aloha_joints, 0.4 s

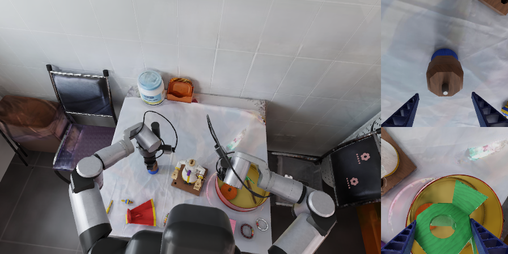R joints -77 -61 59 -117 -66 87 -55, 420 -161 223, 39 2 -92, 59 -77 23, 69. L joints -81 53 -79 -73 88 75 124, 449 224 114, 0 0 -100, -97 -26 0, 69. Camera 28 0 1264, 49 3 -87, 11 -99 2
[-1.407, 0.930, -1.380, -1.281, 1.544, 1.300, 2.169, 0.67, -1.339, -1.068, 1.037, -2.049, -1.157, 1.512, -0.957, 0.67]

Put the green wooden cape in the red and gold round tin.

[-1.407, 0.930, -1.380, -1.281, 1.544, 1.300, 2.169, 0.68, -1.227, -1.108, 0.995, -1.848, -1.310, 1.470, -1.238, 0.27]
